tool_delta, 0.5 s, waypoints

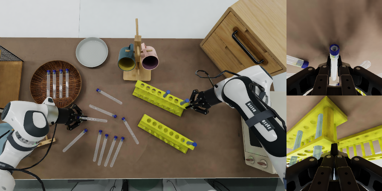R 244 793 72, -59 76 -27, 41 -1 -91, 0. L -298 882 18, 54 84 -6, 12 0 99, 15. Camera 897, 2 99 16, 100 -2 0

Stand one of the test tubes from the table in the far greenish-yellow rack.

R507497513498499498499 L452522465500506506485
